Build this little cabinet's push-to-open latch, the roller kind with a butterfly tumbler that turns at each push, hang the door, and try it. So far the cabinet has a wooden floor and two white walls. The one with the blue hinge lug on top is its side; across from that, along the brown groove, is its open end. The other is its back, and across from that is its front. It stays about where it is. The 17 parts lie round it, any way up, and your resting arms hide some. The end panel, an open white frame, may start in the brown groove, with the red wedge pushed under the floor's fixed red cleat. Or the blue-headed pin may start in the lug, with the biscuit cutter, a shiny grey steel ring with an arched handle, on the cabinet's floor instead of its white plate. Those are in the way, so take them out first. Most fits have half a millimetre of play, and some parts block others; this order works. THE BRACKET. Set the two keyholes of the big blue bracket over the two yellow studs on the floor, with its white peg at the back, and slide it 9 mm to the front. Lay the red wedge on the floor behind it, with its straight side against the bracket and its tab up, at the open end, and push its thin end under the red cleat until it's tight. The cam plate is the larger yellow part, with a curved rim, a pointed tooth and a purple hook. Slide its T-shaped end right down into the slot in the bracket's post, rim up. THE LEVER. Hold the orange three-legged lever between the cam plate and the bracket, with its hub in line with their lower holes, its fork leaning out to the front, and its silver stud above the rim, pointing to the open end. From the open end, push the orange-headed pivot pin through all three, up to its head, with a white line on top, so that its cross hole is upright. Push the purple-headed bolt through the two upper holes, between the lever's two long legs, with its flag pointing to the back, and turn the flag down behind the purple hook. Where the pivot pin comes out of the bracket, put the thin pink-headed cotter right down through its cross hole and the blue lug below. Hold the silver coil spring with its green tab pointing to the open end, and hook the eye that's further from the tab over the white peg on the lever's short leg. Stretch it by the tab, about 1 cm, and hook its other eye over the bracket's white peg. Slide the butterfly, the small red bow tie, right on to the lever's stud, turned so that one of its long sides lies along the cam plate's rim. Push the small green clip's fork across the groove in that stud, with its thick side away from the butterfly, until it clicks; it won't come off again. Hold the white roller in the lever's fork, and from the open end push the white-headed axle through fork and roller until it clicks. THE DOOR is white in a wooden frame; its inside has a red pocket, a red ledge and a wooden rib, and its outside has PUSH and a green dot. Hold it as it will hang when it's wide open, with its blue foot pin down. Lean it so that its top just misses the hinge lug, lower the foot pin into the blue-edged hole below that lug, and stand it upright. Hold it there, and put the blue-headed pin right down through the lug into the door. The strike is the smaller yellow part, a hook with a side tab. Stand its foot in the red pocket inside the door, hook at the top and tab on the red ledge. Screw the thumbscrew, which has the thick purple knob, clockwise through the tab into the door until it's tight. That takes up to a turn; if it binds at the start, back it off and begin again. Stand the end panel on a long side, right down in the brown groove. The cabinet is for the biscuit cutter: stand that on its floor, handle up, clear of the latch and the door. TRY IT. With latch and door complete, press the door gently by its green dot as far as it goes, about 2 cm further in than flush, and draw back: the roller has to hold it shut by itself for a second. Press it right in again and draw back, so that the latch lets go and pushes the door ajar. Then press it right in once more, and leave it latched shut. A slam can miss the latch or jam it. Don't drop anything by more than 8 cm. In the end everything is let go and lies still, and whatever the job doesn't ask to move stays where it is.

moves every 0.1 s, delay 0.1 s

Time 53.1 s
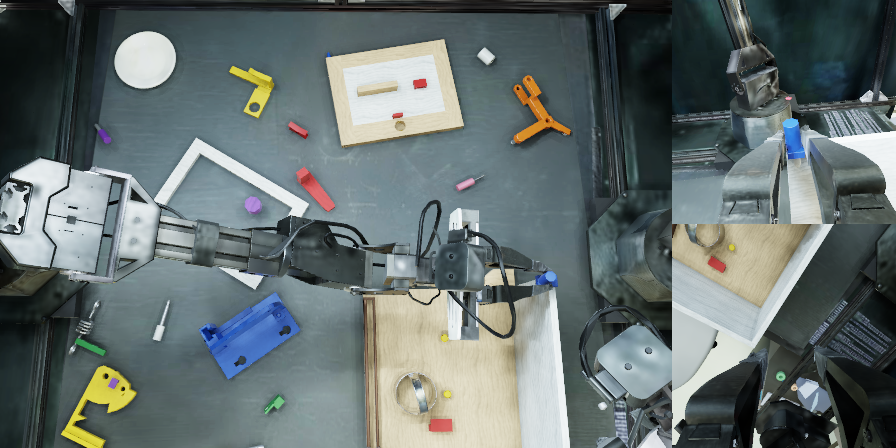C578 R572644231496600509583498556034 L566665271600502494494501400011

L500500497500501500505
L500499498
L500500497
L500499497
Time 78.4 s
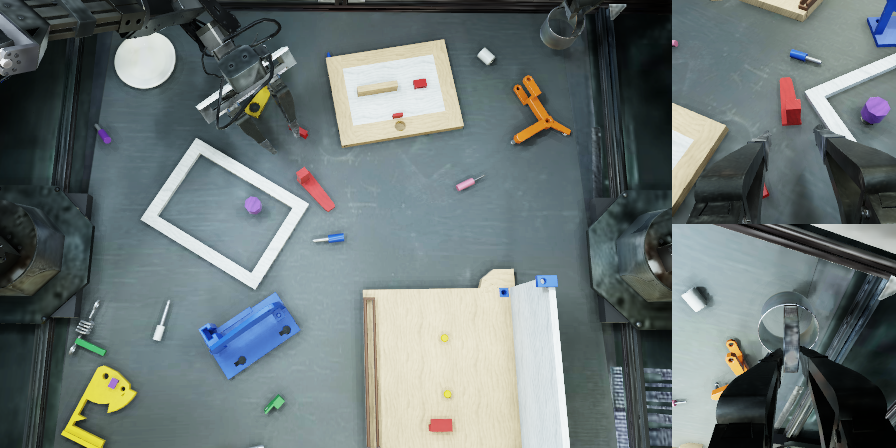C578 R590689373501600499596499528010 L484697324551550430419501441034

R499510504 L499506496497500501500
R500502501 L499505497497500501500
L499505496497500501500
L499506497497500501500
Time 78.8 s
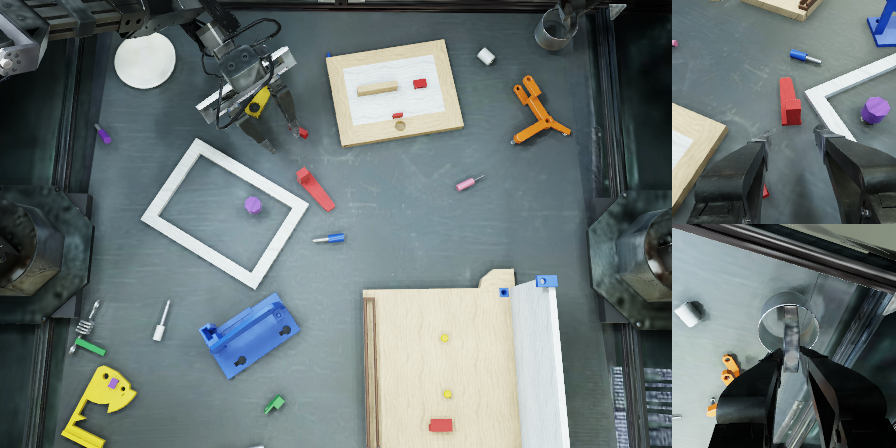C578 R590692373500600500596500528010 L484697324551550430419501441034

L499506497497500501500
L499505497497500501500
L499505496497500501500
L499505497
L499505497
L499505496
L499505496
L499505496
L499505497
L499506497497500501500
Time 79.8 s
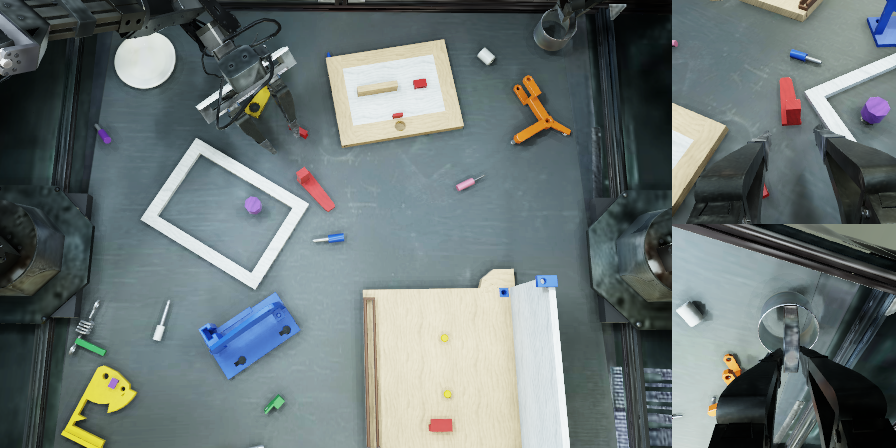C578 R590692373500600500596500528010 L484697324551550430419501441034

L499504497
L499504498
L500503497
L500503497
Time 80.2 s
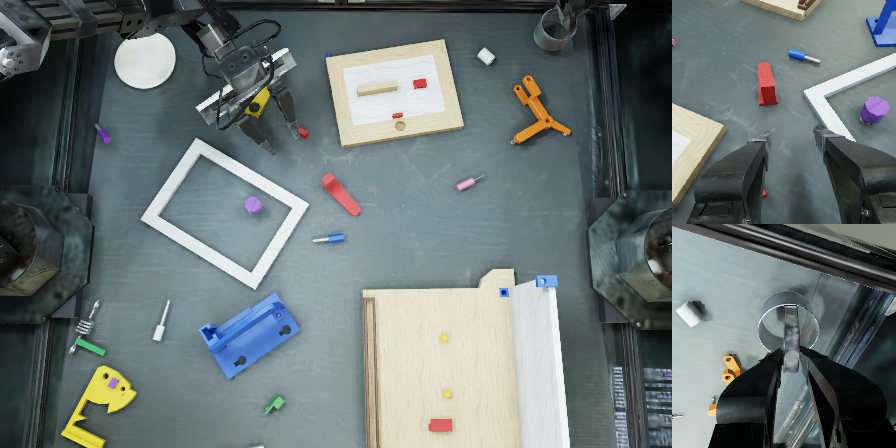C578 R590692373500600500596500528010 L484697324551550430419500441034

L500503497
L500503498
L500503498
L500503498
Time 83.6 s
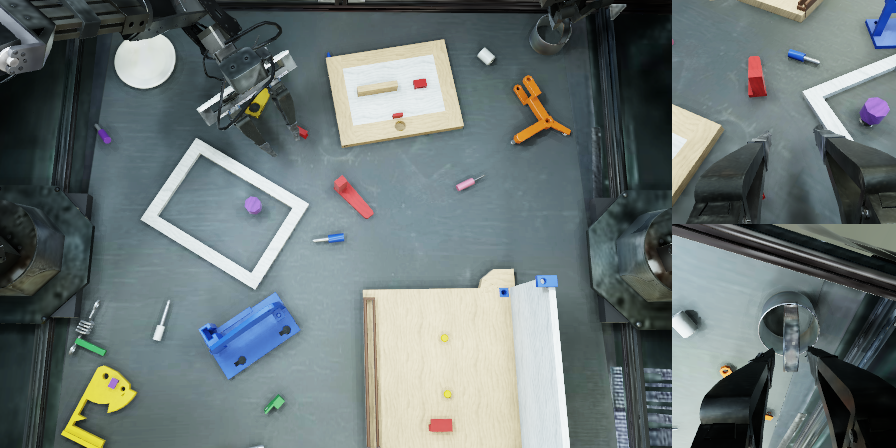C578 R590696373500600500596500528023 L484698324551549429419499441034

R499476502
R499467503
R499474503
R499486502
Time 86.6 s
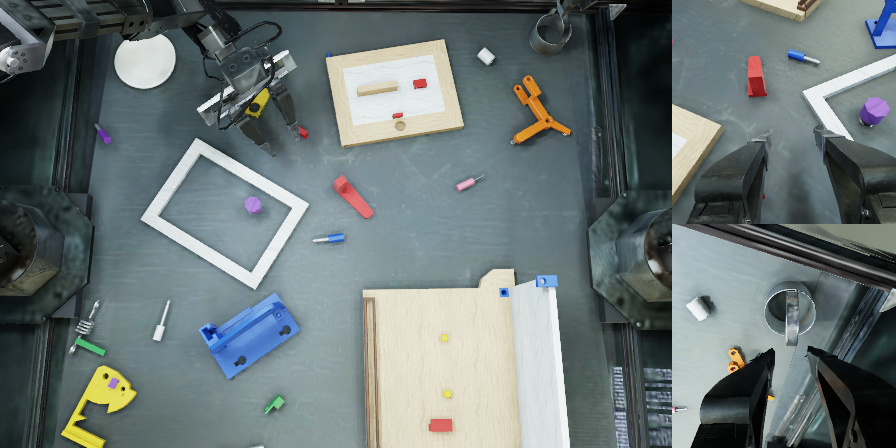C578 R587686371497600502594502533023 L484698324551549429419499441034

R449492452503477509500
R448492449503476509500
R450493448503476509500
R450493447502476509500
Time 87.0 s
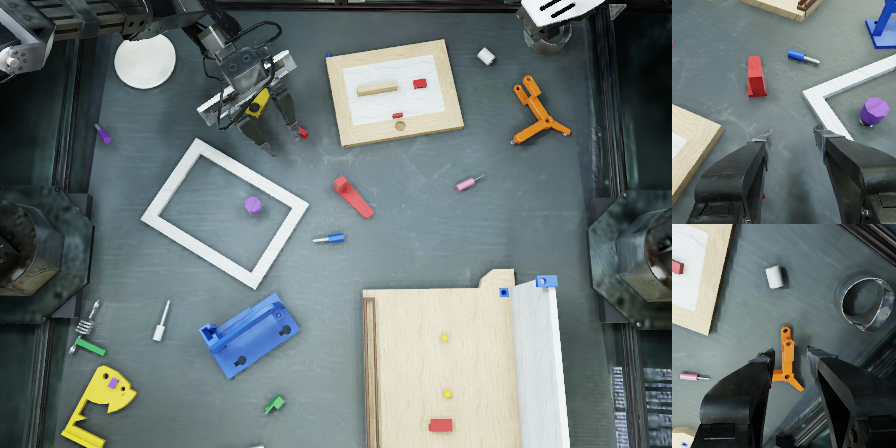C578 R572683358486599505583509556023 L484698324551549429419499441034

R451494447502476509500
R451494447502476509505
R451494447502477509505
R451494447502476509500
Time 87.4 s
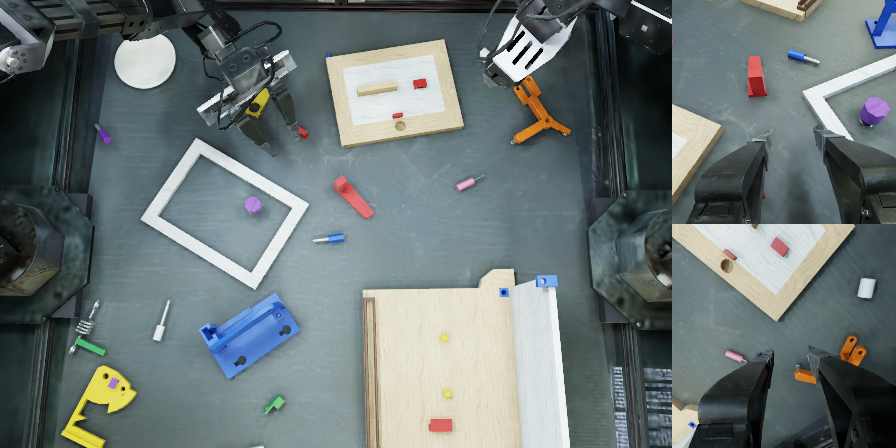C578 R553678339472596503559514580027 L484698324551549429419499441034

R452495447502476509500
R452496447502477509500
R452499447502477509500
R452502447502478509500
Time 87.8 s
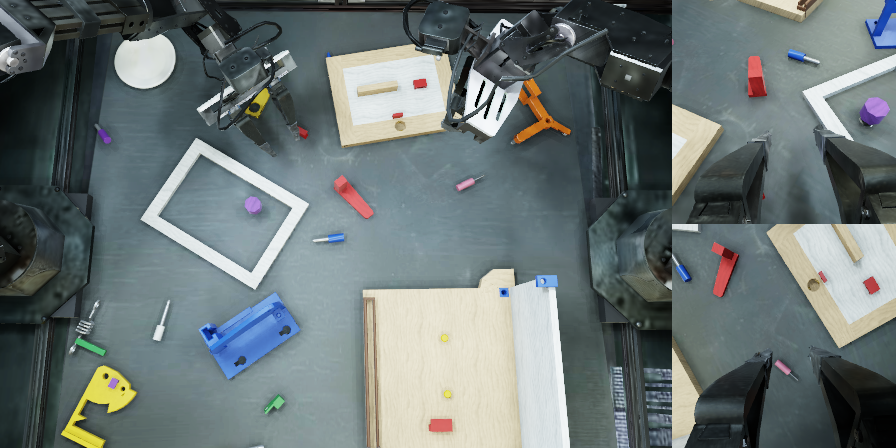C578 R538675324462592498535516592027 L484698324551549429419499441034

R450504447502479509500
R449507448502480509500
R448508449502480510500
R449508449501480510500
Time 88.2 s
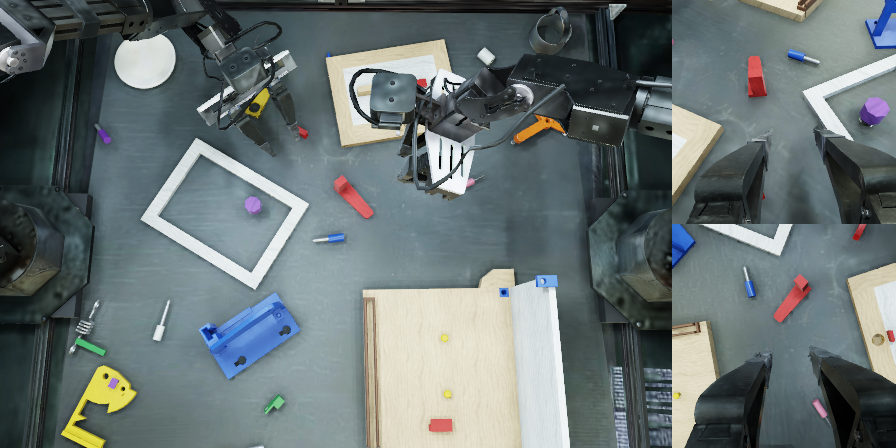C578 R519676304452587490505514599027 L484698324551549429419499441034

R449508448501481510500
R449509448501481510500
R449508447502481510500
R450509447501481509500
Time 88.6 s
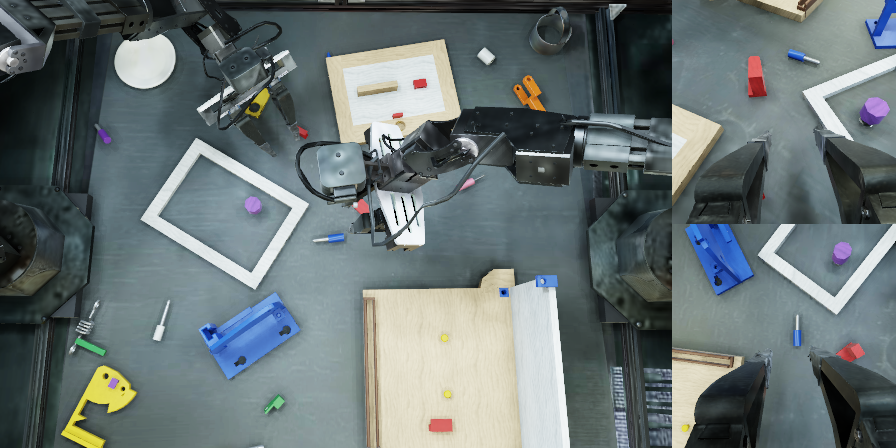C578 R502678287445581480479510597027 L484698324551549429419499441034

R450509447501481509500
R451509447501481509500
R450507447501482510500
R457507452501484509500
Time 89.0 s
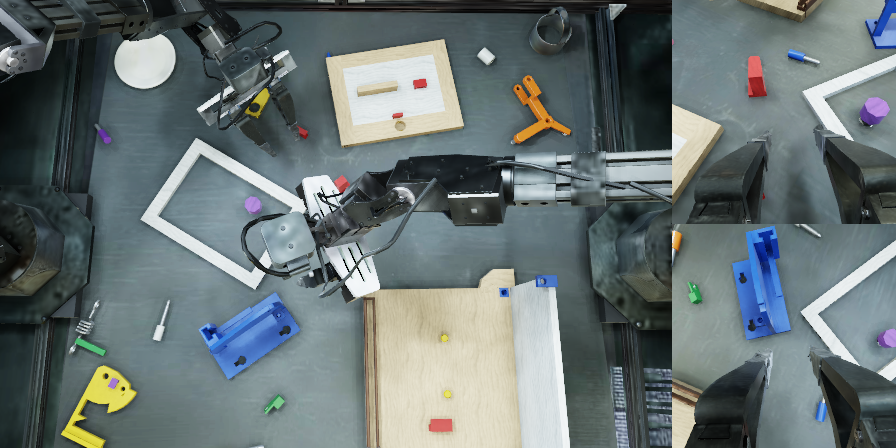C578 R487680273442576470458505591027 L484698324551549429419499441034

R464505458501487507500
R479503475500492504500
R491501486499496502500
R497500494
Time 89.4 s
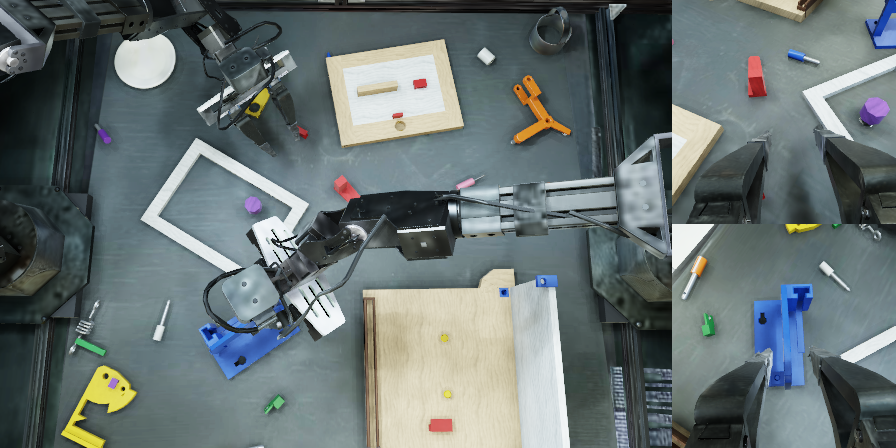C578 R476682261442572463445499584027 L484698324551549429419499441034

R499501496
R499501496
R499500496
R499500496
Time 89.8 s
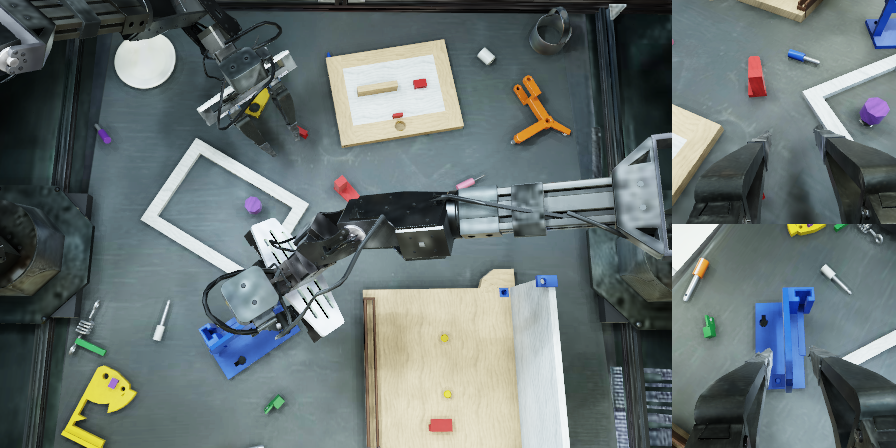C578 R476682261442572462445499583027 L484698324551549429419499441034

R499500497
R499500496
R499500497
R499500497
R499500496
R499501496
R499500496
R499501497
R499500497
R499501497
R499500497
R499501497
R500501497
R500500497
R500499497
R500499497
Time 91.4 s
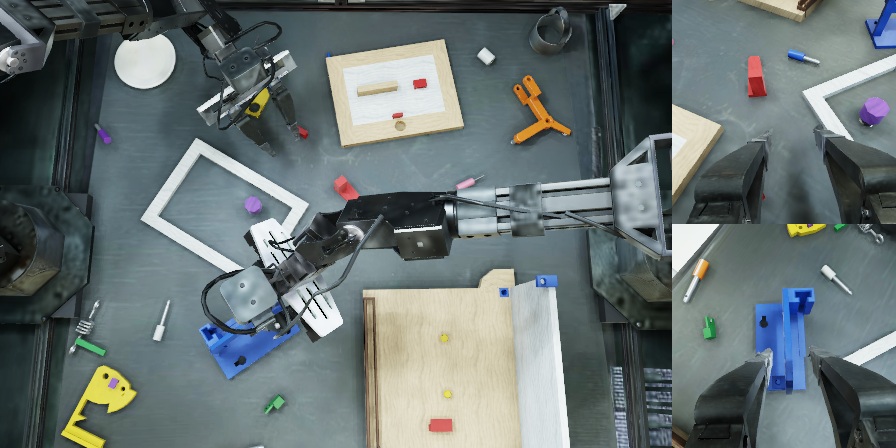C578 R476682261442572462445500584027 L484698324551549429419499441034

R500500497
R500499497
hold
R494506496
R489510493
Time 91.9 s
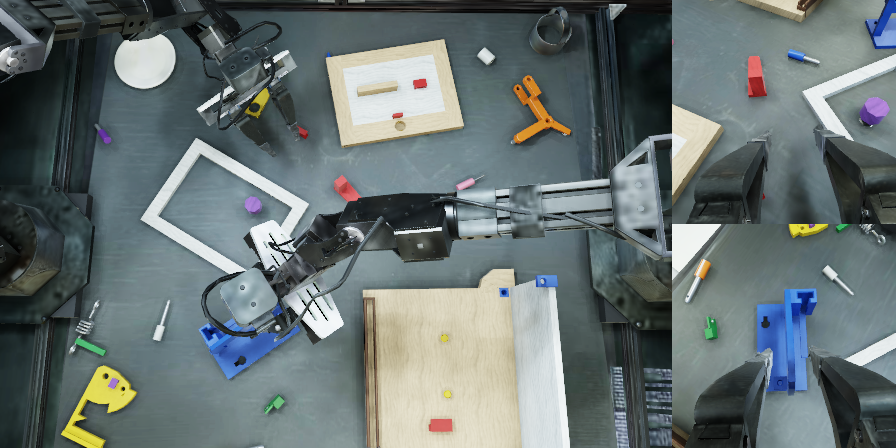C578 R476682260442571461445500583027 L484698324551549429419499441034

R490510493
R491508494
R492508495
R492508495
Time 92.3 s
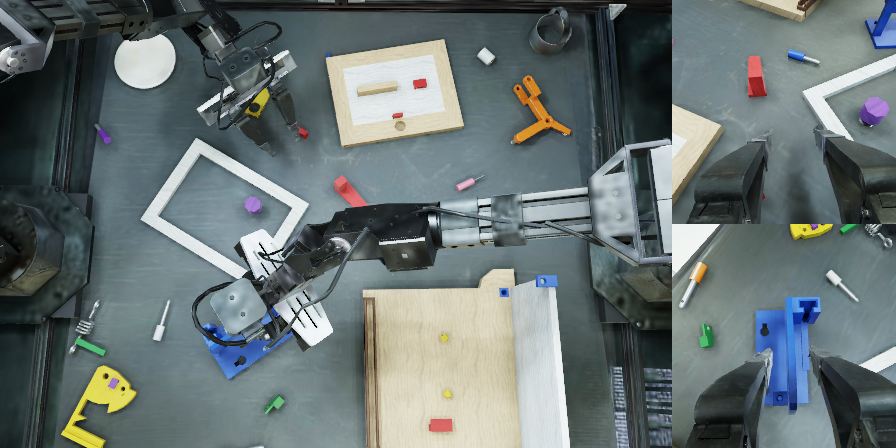C578 R472686258442572461444499583027 L484698324551549429419499441034

R494505496
R495503497
R496504497
R495505497
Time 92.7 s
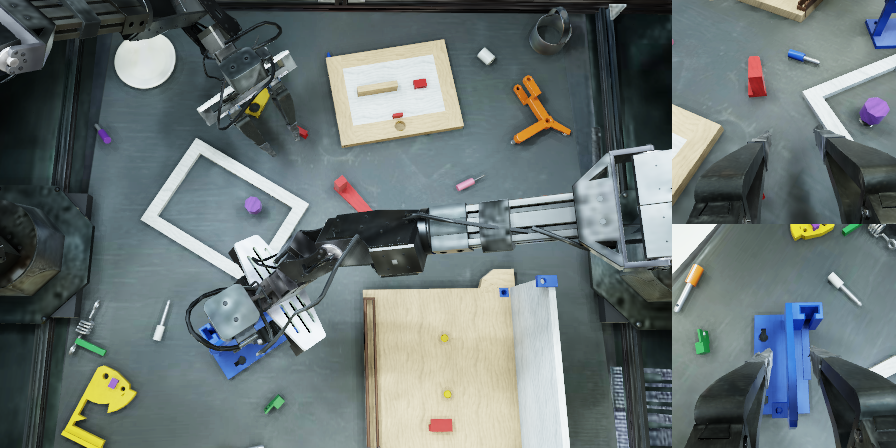C578 R470688257442572461444499583027 L484698324551549429419499441034

R494505497
R496504497
R497500499
R498499500
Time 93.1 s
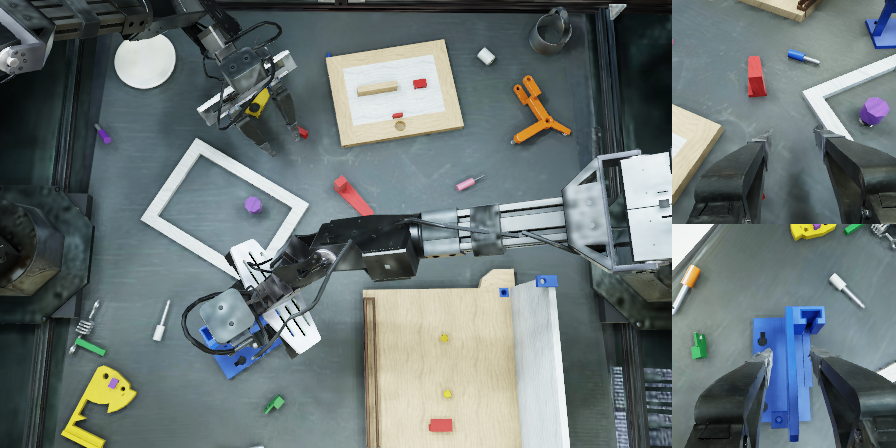C578 R469690256442572461444499583027 L484698324551549429419499441034

hold
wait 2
R498501499499501501500
R496502497
R497504497
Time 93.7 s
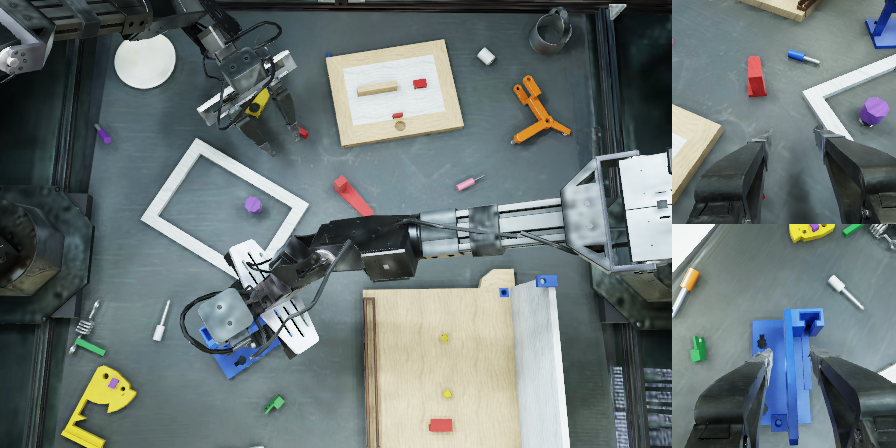C578 R468690256441571461445500584027 L484698324551549429419499441034

R498503498500500500495
R499501500500501500495
R500500499500500500490
R500499500500500500490
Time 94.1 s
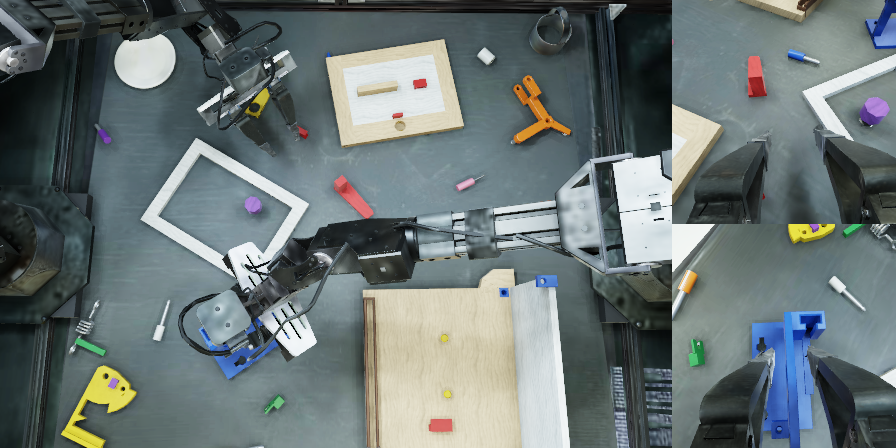C578 R468691255441571462446500584022 L484698324551549429419499441034

R501501500500500500490
R500500500500500500492
R500500500500500500494
R501500500500500500495
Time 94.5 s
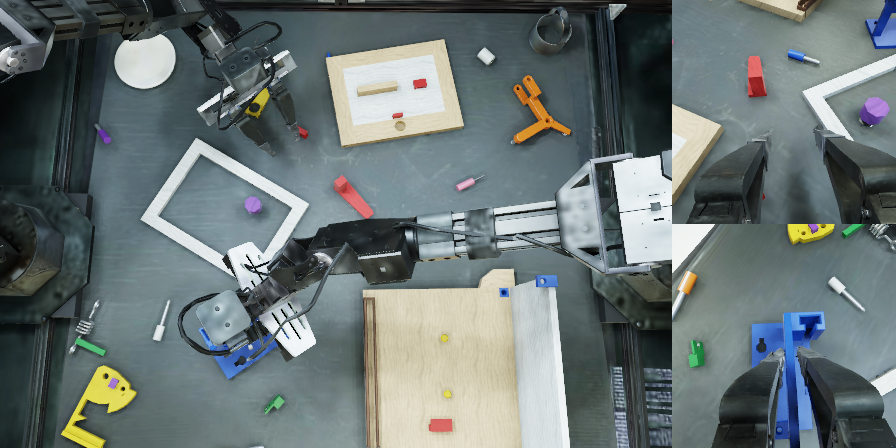C578 R468691255441571462446500584007 L484698324551549429419499441034

R501500500500500500495
R501500500500500500495
R501500500501500500495
R501500500500500500505
hold
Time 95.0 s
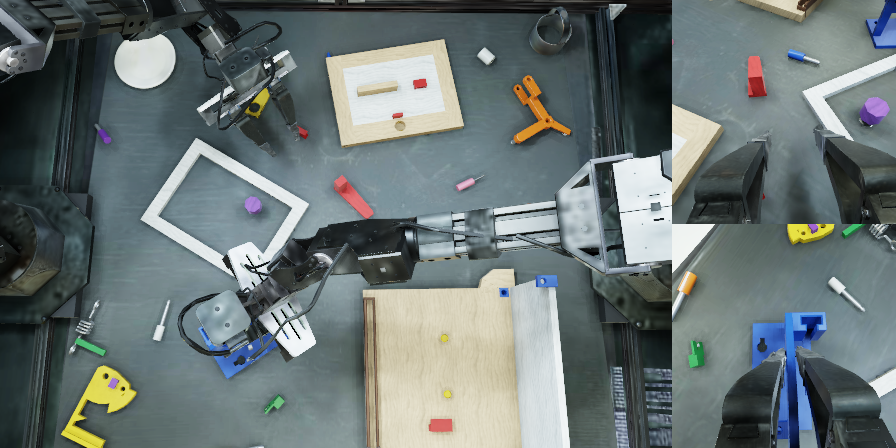C578 R467691255441571462446500584006 L484698324551549429419499441034

hold
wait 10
R502484499500499500500
R503468499
R523466494501489500500
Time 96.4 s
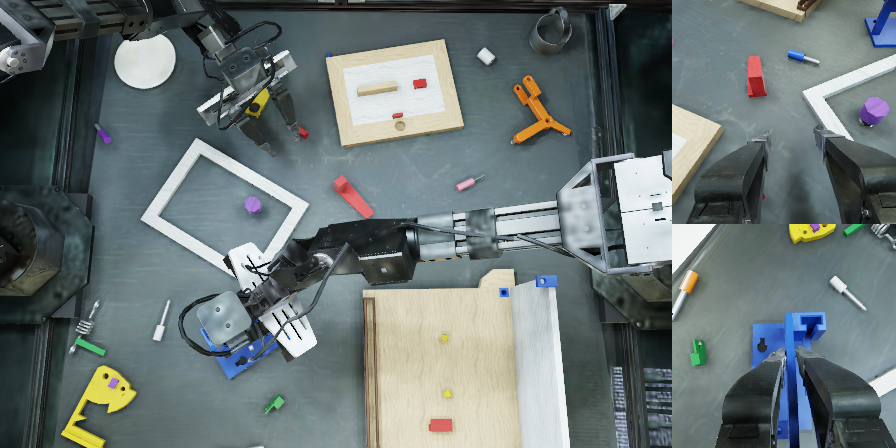C578 R469690255443572461445502584006 L484698324551549429419499441034

R540466489501481502500
R554474486500476502500
R558481487499476502500
R559484487498476501500
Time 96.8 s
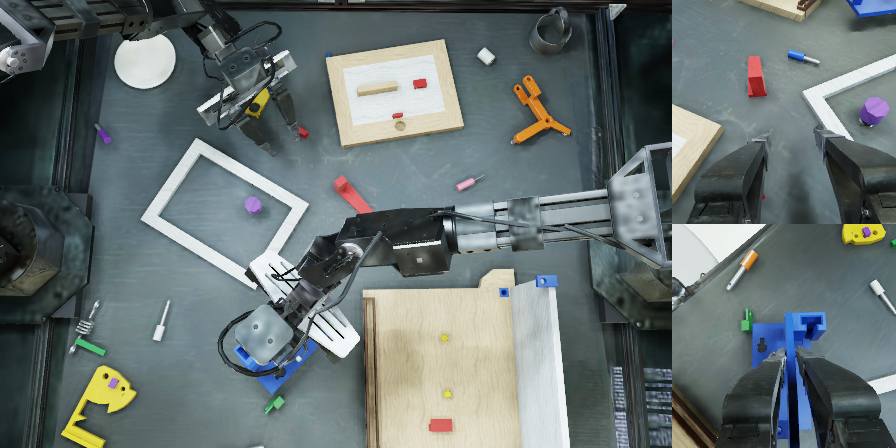C578 R484683250453572449426499568006 L484698324551549429419499441034

R559485486498476500500
R559486485498476500500
R560487485498475500500
R560489485498475500500
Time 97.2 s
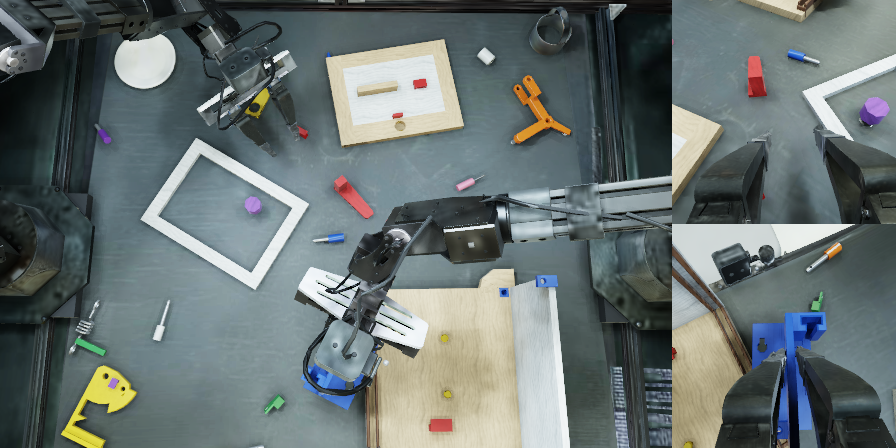C578 R505679245471571437409499541006 L484698323551549429419499441034

R561489485499475499500
R561491486499475499500
R562493485499474499500
R542510488499482499500
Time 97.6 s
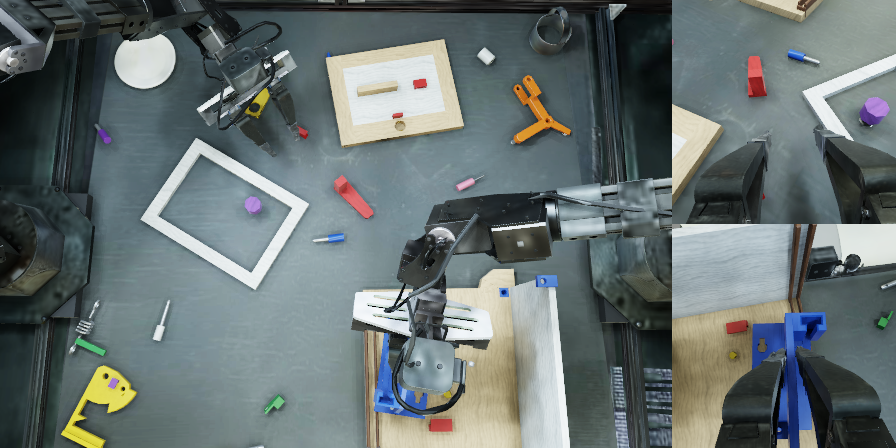C578 R526675240491571430401499512006 L484698323551549429419499441034

R521526493499492499500
R507523497
R502514498
R501507498
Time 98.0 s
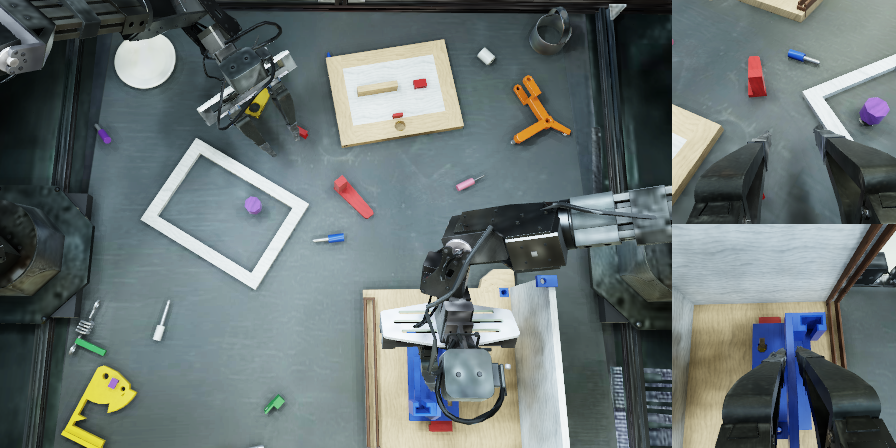C578 R534680239498571429400498501006 L484698323551549429419499441034

R501505498
R501505498
R501505497
R500504498
R500504498
R501504498
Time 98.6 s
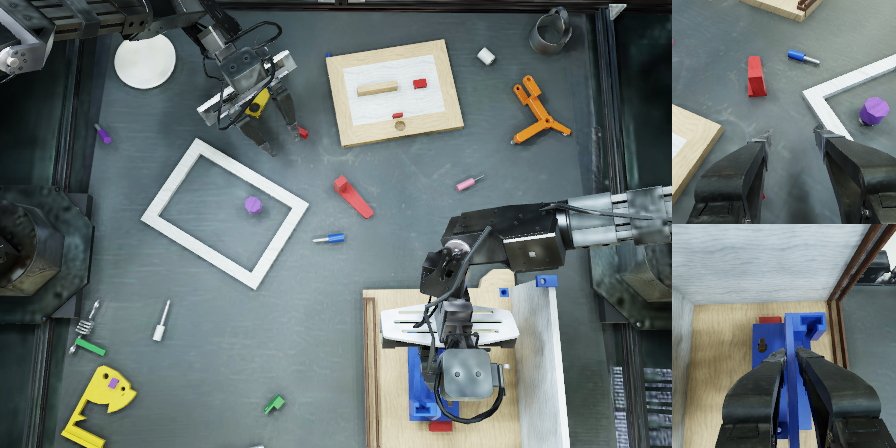C578 R534680238498570429400499501006 L484698323551549429419499441034

R500502498
R501502498
R501503499
R501503498
R500502499
R500502499
R501503499
R501503498
R500502499
R500502499
R501503499
R501503499
R500502499
R500502499
R501503499
R500502499
R501506499
R501509499
R501511499
R500511499500499499500
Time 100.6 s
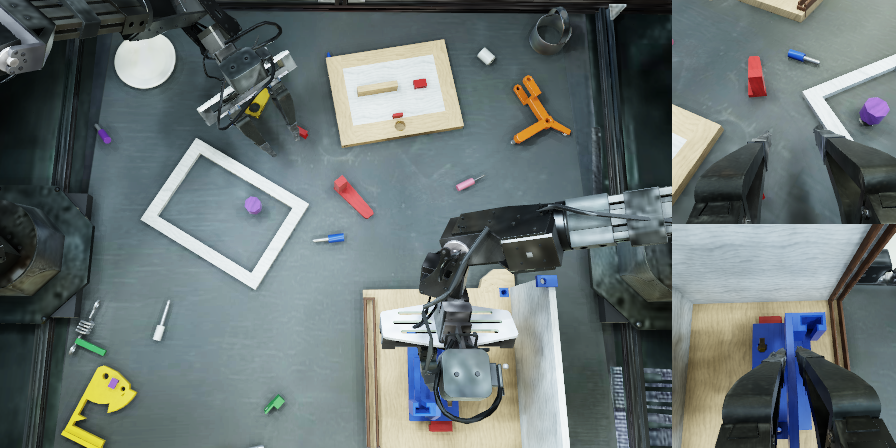C578 R534682238499570429400498501006 L484698323551549429419499441034

R501508499
R501505499
R501504499
R501504499
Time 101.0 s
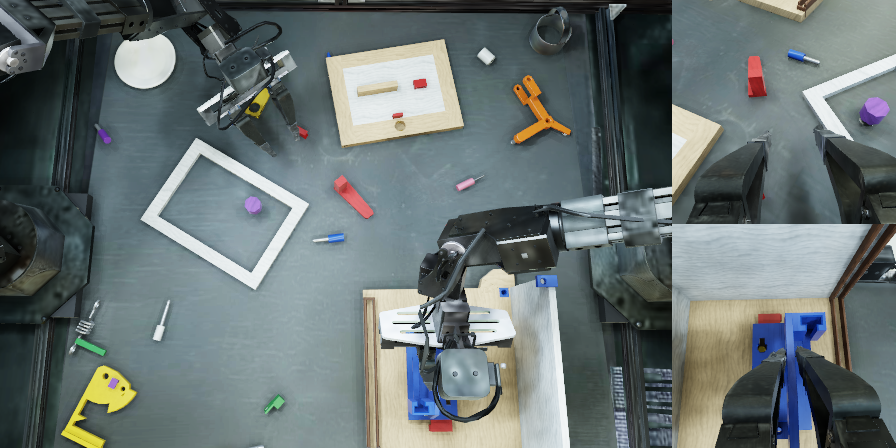C578 R534683239499571429400498500006 L484698323551549429419499441034

R501503499
R501503499
hold
hold
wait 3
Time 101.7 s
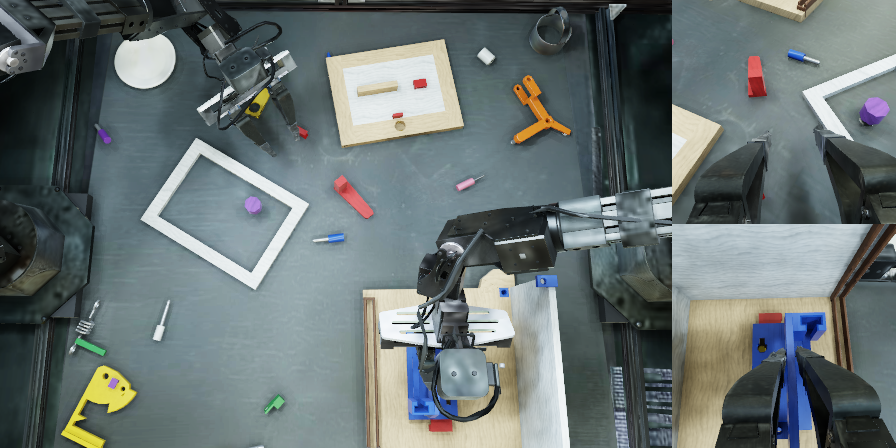C578 R534684239499571429400499500006 L484698323551549429419499441034

hold
hold
R500501501500499499500
R501501500
hold
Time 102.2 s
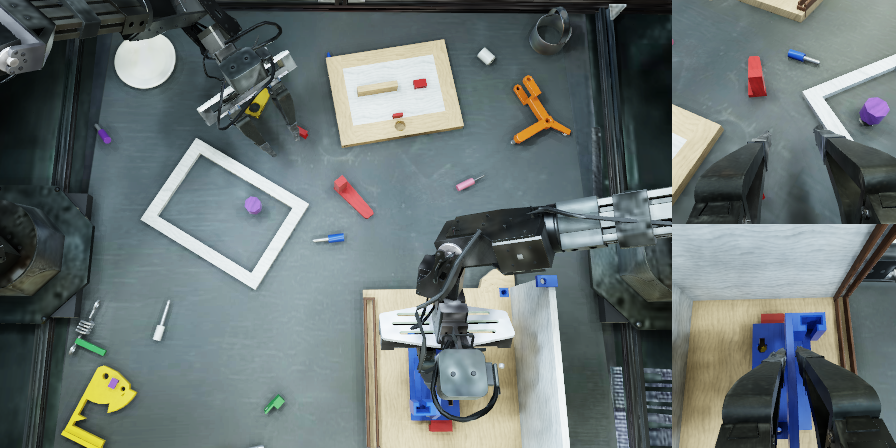C578 R535684238501570429400500499006 L484698323551549429419499441034

R498499501
R498499501
R498499501
R498499501
R498499501
R498498501
R498498501
R498499501
R498498501
R498499501
R498499500
R498499501
R498499501
R498498500
R498499501
R498499501
R498499500
R498499501
R498498501
R498499501
R498499501
R498499501
R498499500
R497499500
R497498501
R498499501
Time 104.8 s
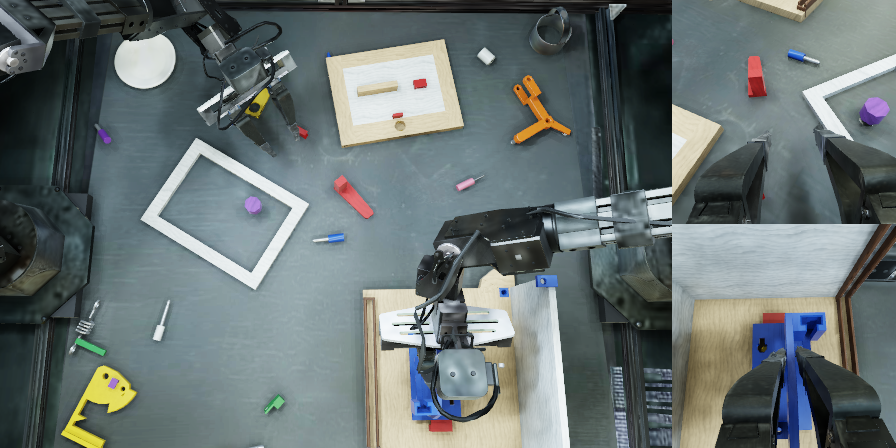C578 R535684238501570429400501499006 L484698323551549429419499441034

hold
R498499501
R498499501
R498499501
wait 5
R499502501
R500503501
R500505501
R500505500
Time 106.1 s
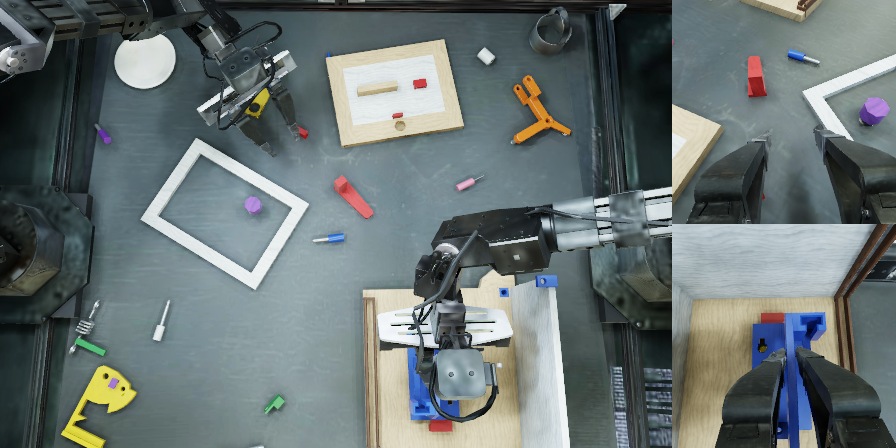C578 R535684238501570429400500498006 L484698323551549429419499441034

R501507500499501501500
R501506500
R502507500
R500500500
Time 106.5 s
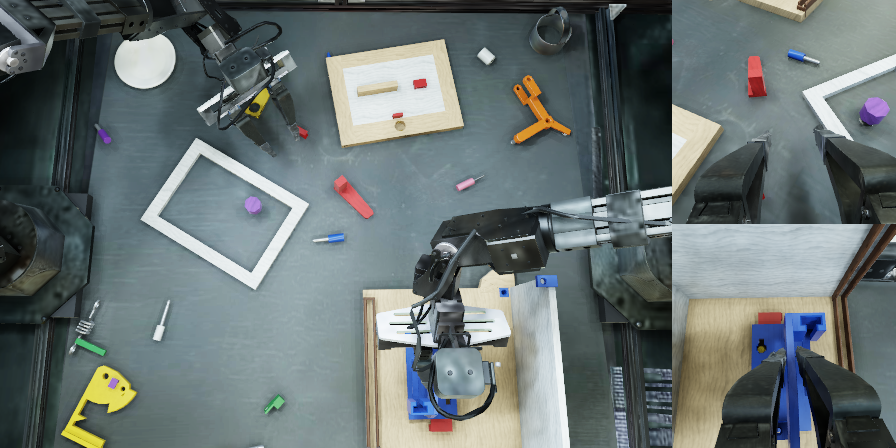C578 R534685238500570428400499499006 L484698323551549429419499441034

R500500500
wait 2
R501501500
R501501501500500501500
R503501501
R504502501499501501500
R504503501
R504503501
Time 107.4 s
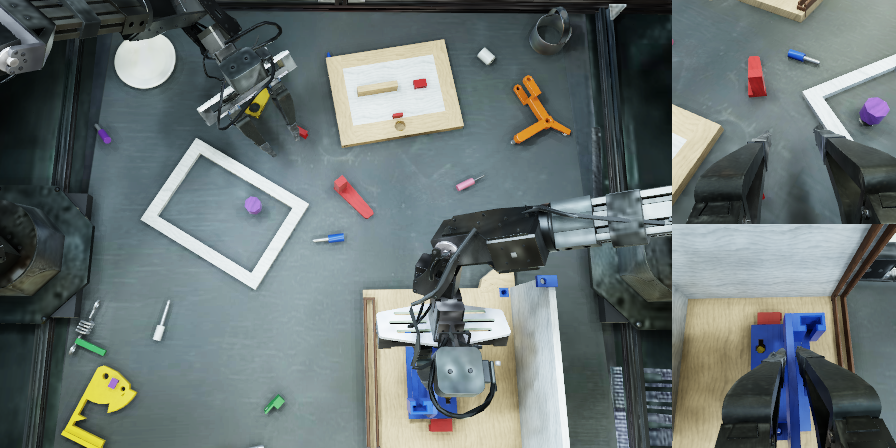C578 R534685239499569428400499500006 L484698323551549429419499441034

R502503501
R501503500
R501503499
R502503498
R502504499
R502505500
R502506500
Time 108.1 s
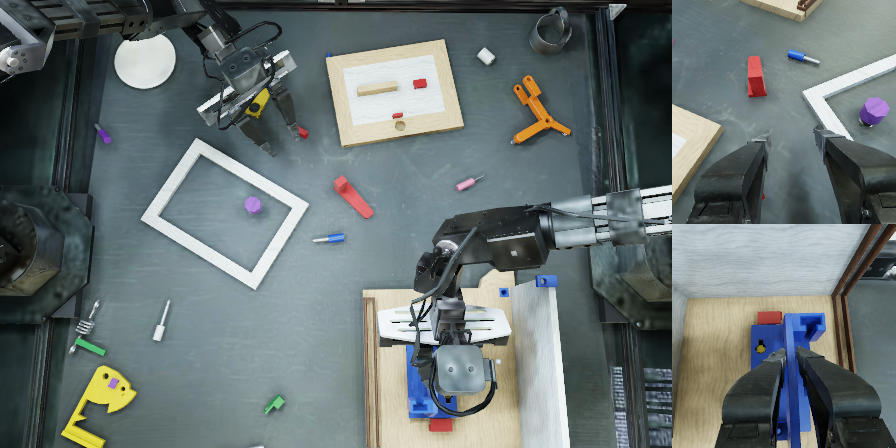C578 R534686239499569428400499500006 L484698323551549429419499441034

R501507500
R501507500
R501507500
R502506500
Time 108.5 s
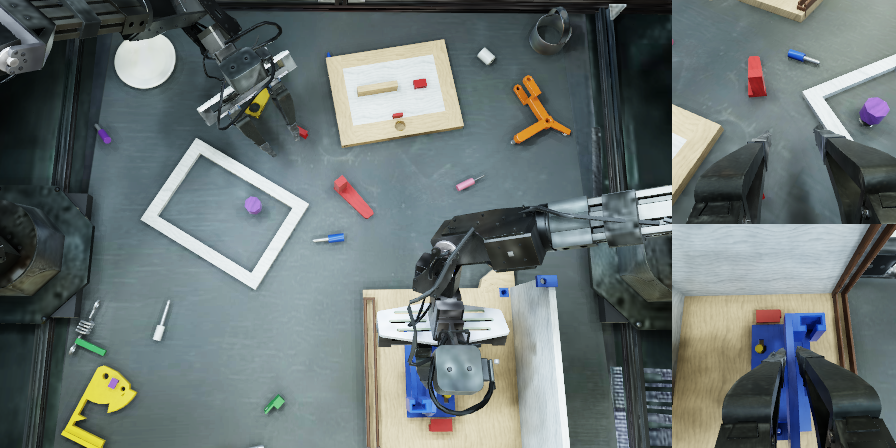C578 R534687239499569428400498500006 L484698323551549429419499441034

R502508500
R500500500
R500500500
hold
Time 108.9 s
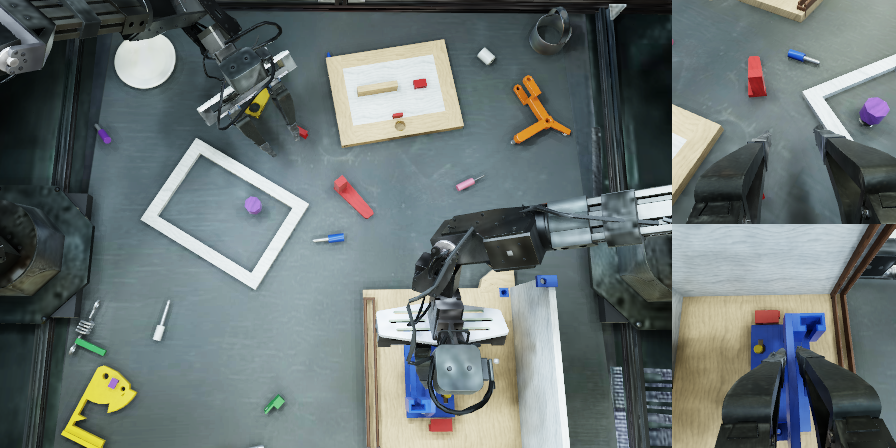C578 R534687239499569428400498500006 L484698323551549429419499441034

hold
R501502501500500500490
R502502501
R503502500
R504503500
R505503503
R505502504
R505502504
R503503505
R502503506
R501503506
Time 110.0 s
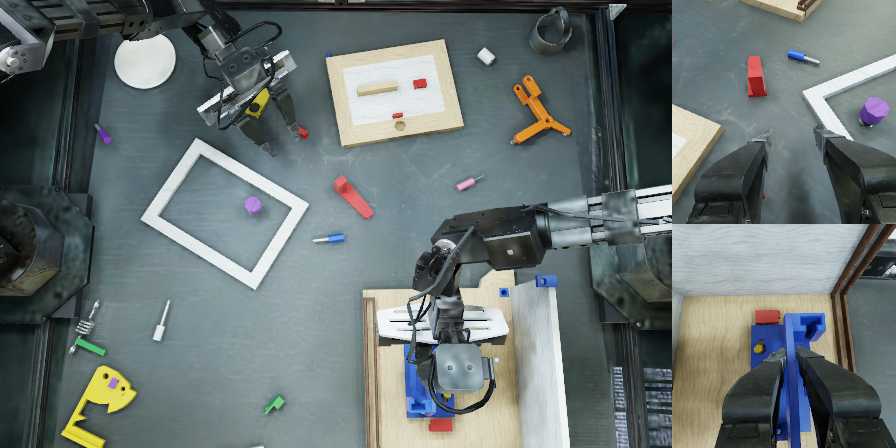C578 R534687239499569427400498500006 L484698323551549429419499441034

R502503506501499500495
R504503506
R503503506
R501503507501502500495
